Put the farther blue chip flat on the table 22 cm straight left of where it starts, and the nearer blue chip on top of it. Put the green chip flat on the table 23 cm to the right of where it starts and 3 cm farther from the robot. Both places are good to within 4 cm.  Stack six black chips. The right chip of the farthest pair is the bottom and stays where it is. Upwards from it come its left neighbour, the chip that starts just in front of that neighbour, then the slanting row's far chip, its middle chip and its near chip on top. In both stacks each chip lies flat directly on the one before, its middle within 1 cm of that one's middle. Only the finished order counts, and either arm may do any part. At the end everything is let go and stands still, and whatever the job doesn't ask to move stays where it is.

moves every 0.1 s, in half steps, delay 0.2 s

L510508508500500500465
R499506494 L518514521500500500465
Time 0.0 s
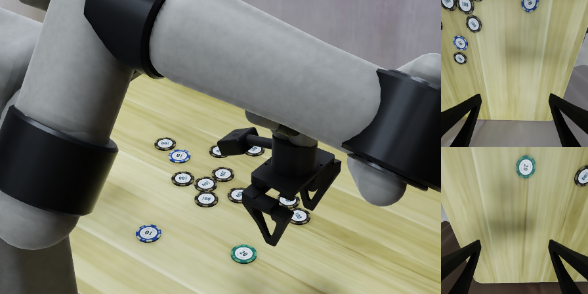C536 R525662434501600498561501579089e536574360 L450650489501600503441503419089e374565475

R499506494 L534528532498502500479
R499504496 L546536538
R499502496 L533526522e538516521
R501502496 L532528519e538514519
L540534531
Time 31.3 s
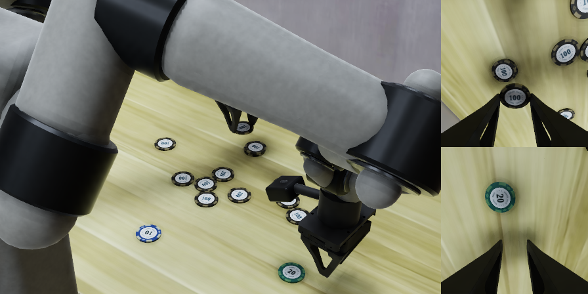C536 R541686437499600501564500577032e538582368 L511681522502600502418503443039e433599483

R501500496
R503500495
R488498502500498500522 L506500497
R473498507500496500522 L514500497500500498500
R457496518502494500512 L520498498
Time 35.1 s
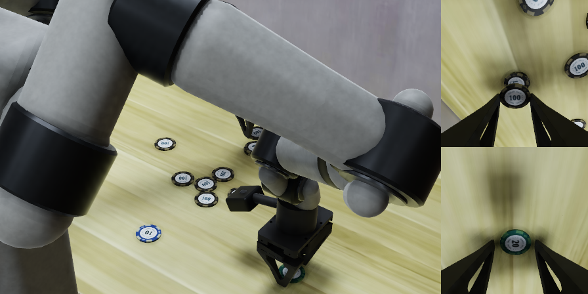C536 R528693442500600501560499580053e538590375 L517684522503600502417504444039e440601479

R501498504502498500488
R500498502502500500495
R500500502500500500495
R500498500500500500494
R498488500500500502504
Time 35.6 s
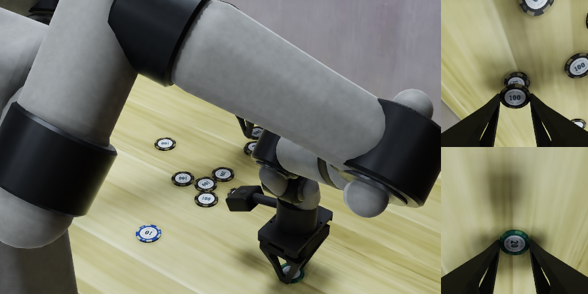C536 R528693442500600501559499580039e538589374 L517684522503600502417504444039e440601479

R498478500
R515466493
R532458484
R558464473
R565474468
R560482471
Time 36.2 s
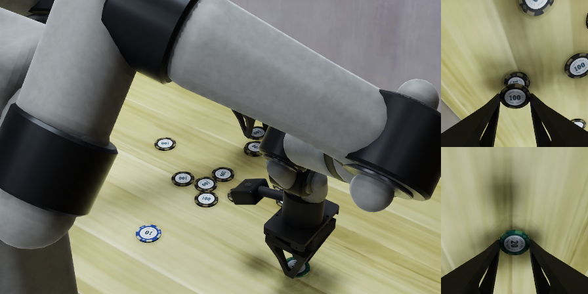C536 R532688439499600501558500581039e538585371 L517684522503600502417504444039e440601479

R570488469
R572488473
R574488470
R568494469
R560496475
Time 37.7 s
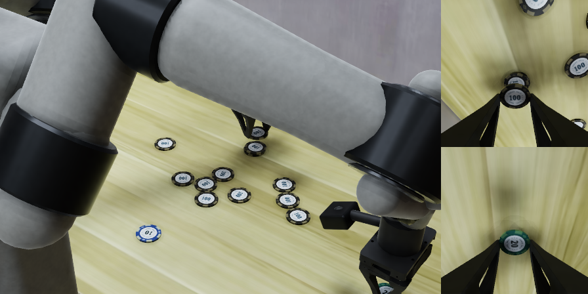C536 R560688426499600501559500581039e537579363 L517684522503600502417504444039e440601479

R504508501
R504506501
R503502506
R501498508
R503496508
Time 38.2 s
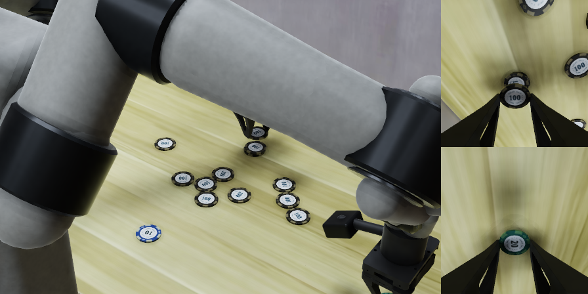C536 R561690424499600499559501580039e537580363 L517684522503600502417504444039e440601479

R503496508
R503496508
R503496506
R501498504
hold
hold
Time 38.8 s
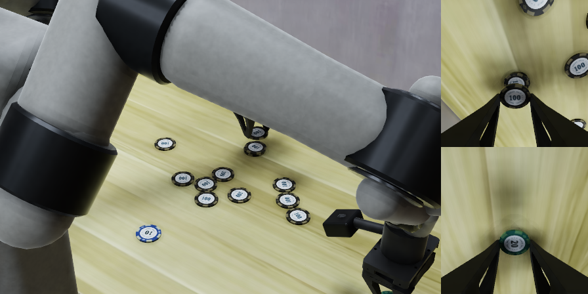C536 R561690425499600500559501581039e537580363 L517684522503600502417504444039e440601479

R502500502 L498506500
R505502503 L496512501
R502504502 L496518501
R500504500 L498520500
R498504498 L502518498
R500504500 L503514495
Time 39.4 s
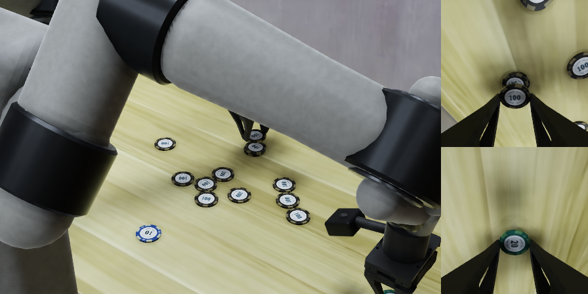C536 R561690426499600500559500581039e537581363 L516687522503600502417504444039e441602479

R500504500 L504510497
R500506500 L502508500
R500508500 L502508498
R500510498 L502506498
R498508498 L502504498
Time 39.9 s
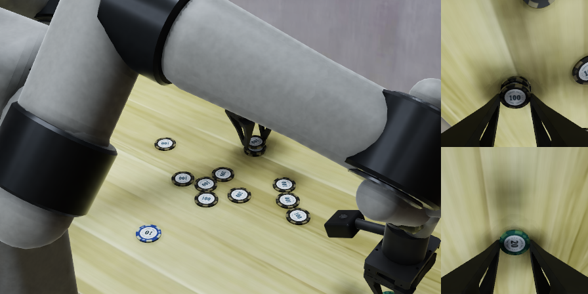C536 R562691426499600500559500581039e537581363 L516690522503600502417504444039e442603478

R498506500
R500504500 L502502500
hold
R500502500500500498527 L502502500500500500527
R500502500500500498527 L500500500500500500527
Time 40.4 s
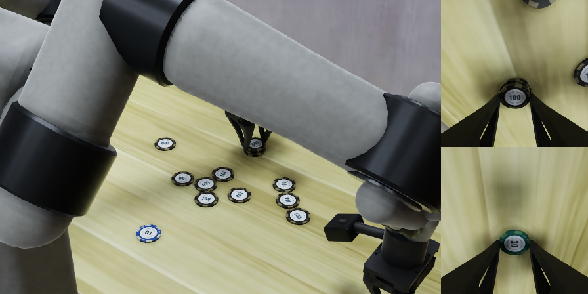C536 R561693425499600500559500581039e537582364 L517690522503600502417504444039e443603478

R496490501500500500518 L502490502500500500518
R498480498 L503480506
R489470516498504500489 L489472486500500502489
R482462536498508500489 L472470469500500502489
R473470554500508500494 L452482460499500504494
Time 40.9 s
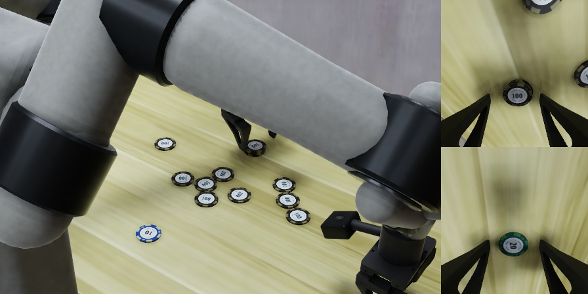C536 R560691427500600501560500580060e537582365 L518687520505600502417505445060e440603479

R462480568500506502500 L439490464499496506500
R456484571500504502500 L438496463501496506500
R460484572500504502500 L445496457
R462488570500504502500 L452492458
R462490572500506502500 L449494456
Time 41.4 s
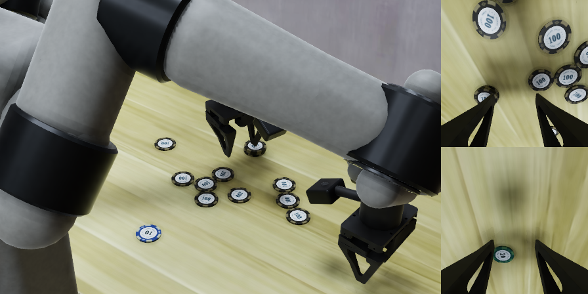C536 R554686441500600500565500576053e538584371 L508684506503600501416503445054e426600484

R479494540 L463498478
R481494540 L465500476
R475494551498506500500 L457498463500496502500
R471492566500508498500 L449500446
R471492550 L466502472
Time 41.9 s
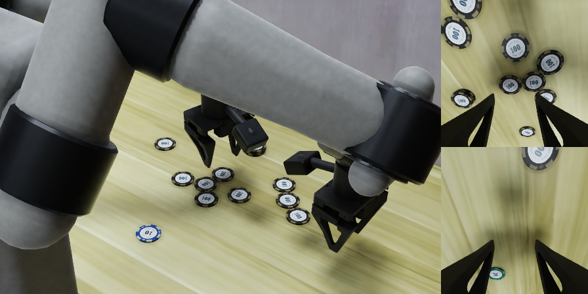C536 R548686454500600499568501573053e538588381 L499682496503600502417504445054e417597486

R475496543498502502500 L465502476
R478498549498508500500 L459500463
R475496564500508498500 L451504442496500503500
R468496549 L466504470
R471498544498502502500 L465504476
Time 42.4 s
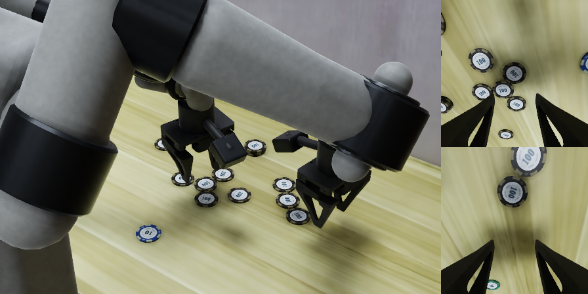C536 R541685468500600500571500570053e535593392 L491682484503600501416503445054e410595486

R478500549498508500500 L456504461
R475500562498508498500 L449506442
R466498545 L468504467
R467500543500502502500 L469506475
R479504542500508500500 L464508468
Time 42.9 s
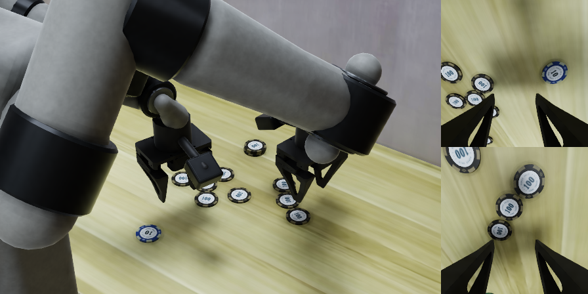C536 R533685482499600501572500569053e531597404 L483683474503600500416502445054e405595486

R486504543498508498500 L460510459
R466504539 L468508471499500504500
R473504529498504502500 L476506482
R488504521498506502500 L479506484
R490508514498506500500 L481506485
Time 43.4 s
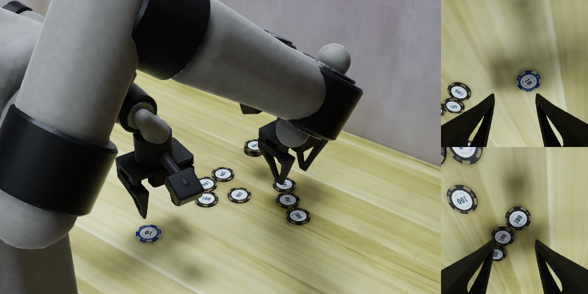C536 R530685492500600501576499566053e525599414 L476684466501600500416501445054e403595486

R488506512 L484506489
R490504510 L487504494
R497506505 L492508499
R502510498 L492512503
R501512496 L494514503
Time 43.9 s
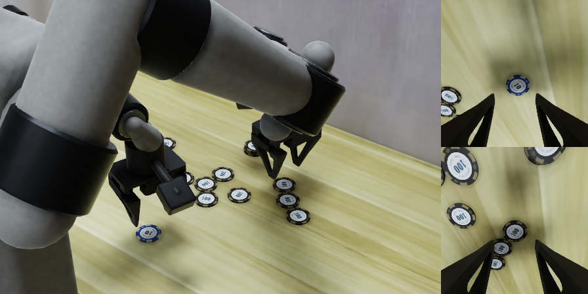C536 R528686495501600501577499564053e522601418 L474685463502600500416501445054e402596485

R500512498 L494514503
R498510500 L494514501
R498508500 L496510501
L496506501
hold
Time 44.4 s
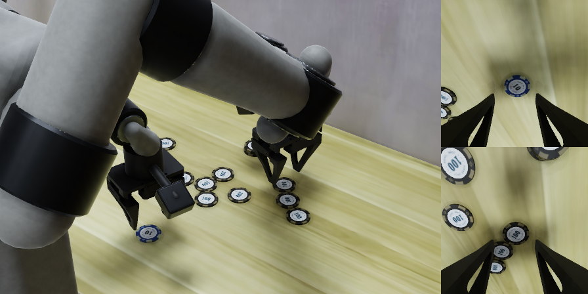C536 R528689494500600500577500563053e521602418 L473687464501600500417501444054e402597485

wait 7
R500506502500502500500 L498508498
R503512504 L497516496
R500516502 L497520494
R498516498 L499520496
R498514500 L502518498
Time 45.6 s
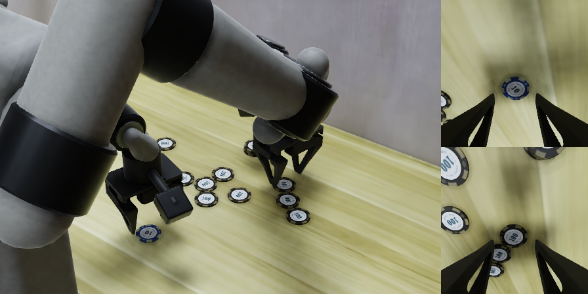C536 R529691495500600500578500563053e520603419 L472690464500600501417501444054e402599485

R498512500 L500516498
R500508500 L502510498
R498506500 L502506498
R500504500500500500479 L502504500500500500479
R498502500500500500479 L502504500500500500479
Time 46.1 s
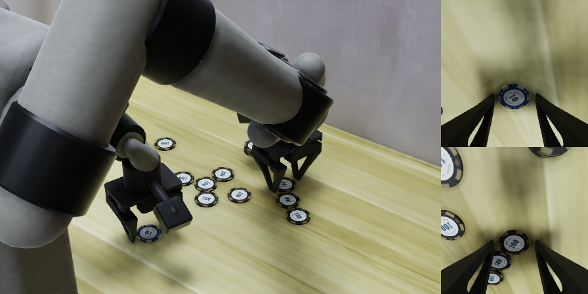C536 R528693495500600500578500563053e519604419 L472693464500600501417501444054e402601484

R500500500500500500490 L502502500500500500488
R500500498500500500495 L500502500500500500495
R500500498500500500495 L500502500500500500495
R500500498500500500495 L500502500500500500495
R500490502500500500505 L500492500500500500505
R501478504 L500480500
R499472506500496500500 L491464520
R497468507502494500500 L484452537
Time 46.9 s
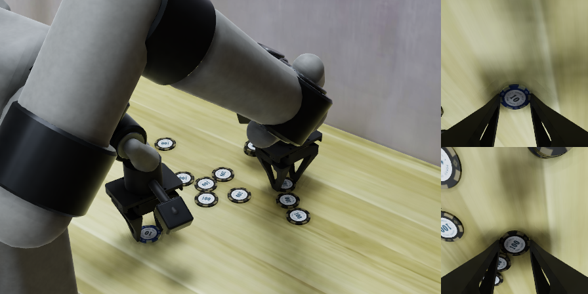C536 R528693495500600500578500563039e519604419 L473693463501600500417501444039e401599485

R499468508502494500500 L467464563
R499476504502494500500 L468470571
R499478504500494500500 L464476572
R498486502 L476484545
R497484507500496500500 L476486549
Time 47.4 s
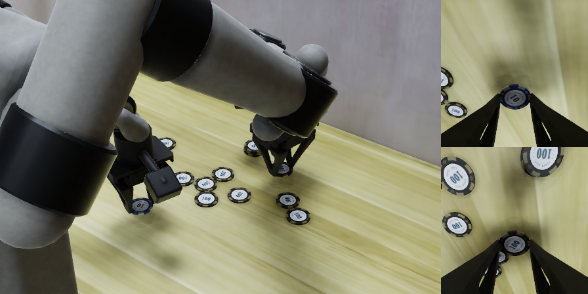C536 R527687498500600503575498566039e520601419 L468685475501600500416501446039e394591485

R492482514502494500500 L474486556
R489478520502492498500 L465484576
R492484514 L474488556
R487486519 L476488547
R486488523500494500500 L472488556
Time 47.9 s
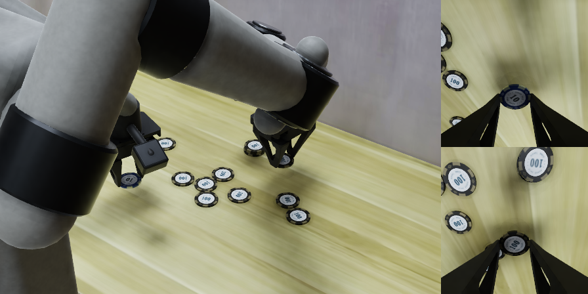C536 R526683501501600504573496568039e520600420 L462683489501600502417502445039e388585484

R485484529502492500500 L465488574
R486484521 L472490556
R488488521 L476490547
R488490525500496500500 L473490554
R484488533502492500500 L467488575
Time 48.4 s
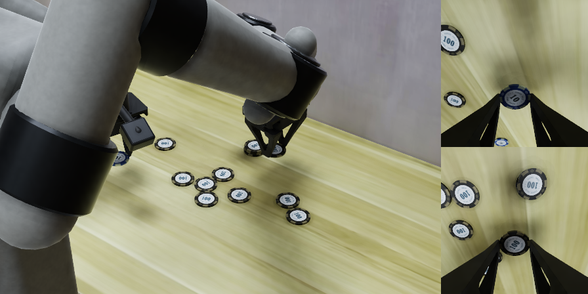C536 R524682505502600504571496571039e516599424 L457683500501600500416501446039e384582483

R484488525502494500500 L471492550
R486490523502496500500 L475492543
R489492526500496500500 L475494551
R485494531500494500500 L469494573
R482492524 L476494547
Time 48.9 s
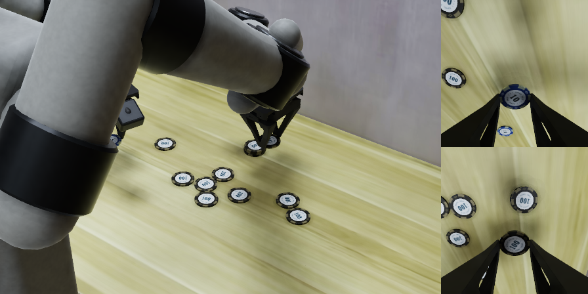C536 R522681511502600506568494573039e512598428 L451682515501600501416501446039e383581483

R481494520502494502500 L477496541
R487498519 L475498551
R491500520502496500500 L467494573
R489498516 L480494544
R486498515500494500500 L486500537
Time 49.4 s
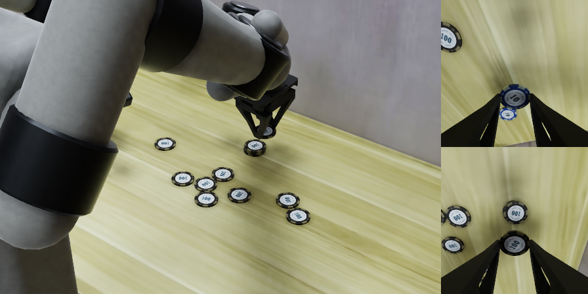C536 R520680517503600508565492576039e507597432 L443682531501600501417501444039e383582483

R490502512500494500500 L488502543
R489502508 L478498555
R489502506500496500500 L483498540
R491502508502494500500 L493500528
R494504509 L498500521
